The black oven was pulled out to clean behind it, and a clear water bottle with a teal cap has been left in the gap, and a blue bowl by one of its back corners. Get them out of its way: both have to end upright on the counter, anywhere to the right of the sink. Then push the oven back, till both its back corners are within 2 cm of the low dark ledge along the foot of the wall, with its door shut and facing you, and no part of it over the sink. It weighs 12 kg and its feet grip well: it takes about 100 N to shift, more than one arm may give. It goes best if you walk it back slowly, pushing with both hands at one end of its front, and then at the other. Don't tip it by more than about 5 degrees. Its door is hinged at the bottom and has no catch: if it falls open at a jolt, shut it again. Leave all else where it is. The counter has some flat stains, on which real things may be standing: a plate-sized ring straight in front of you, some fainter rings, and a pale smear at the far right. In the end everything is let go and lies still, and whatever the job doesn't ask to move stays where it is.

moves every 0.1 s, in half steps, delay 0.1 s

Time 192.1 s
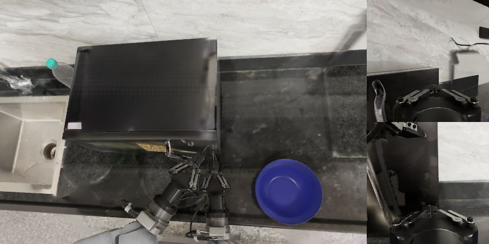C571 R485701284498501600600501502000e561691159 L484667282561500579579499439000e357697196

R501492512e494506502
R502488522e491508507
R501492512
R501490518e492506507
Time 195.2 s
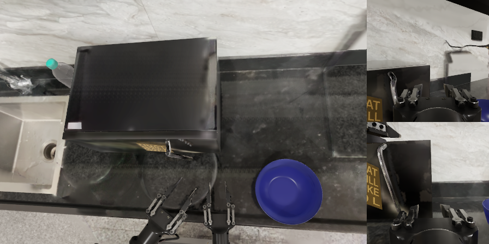C571 R487699259499501600600501501044e568686143 L471665256561500579579499439044e342699184

L498494502
L498496502
L500496502
hold
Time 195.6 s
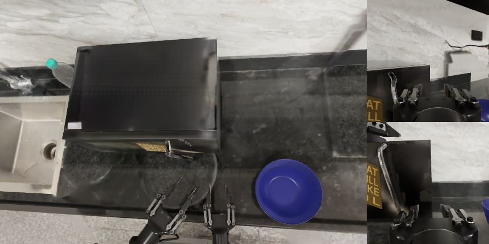C571 R487699259499501600600501501044e568686143 L471665256561500579579499439044e342699184

hold
hold
hold
hold
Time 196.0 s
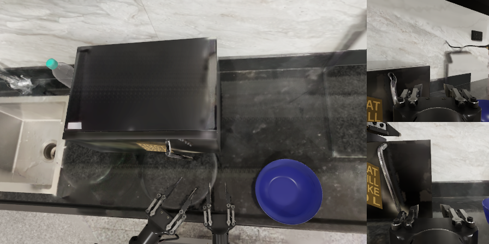C571 R487699258499501600600501501044e568686143 L471665256561500579579499439044e342699184

hold
hold
hold
hold
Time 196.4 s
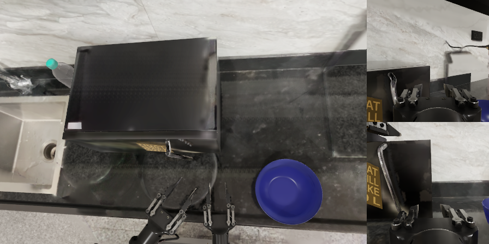C571 R487699258499501600600501501044e568686143 L471665257561500579579499439044e342699184

done
